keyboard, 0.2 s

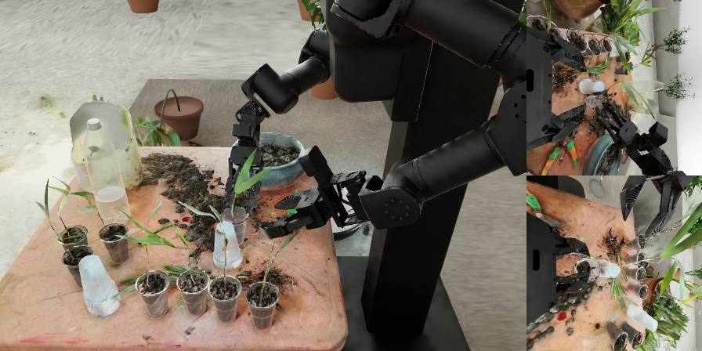R -59 724 915, -11 77 -63, -99 0 17, 31. L 5 658 797, -76 53 38, 45 0 89, 80. Camera 826, 0 56 83, 100 0 0

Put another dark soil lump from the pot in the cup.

R> f1 x1 L> x1
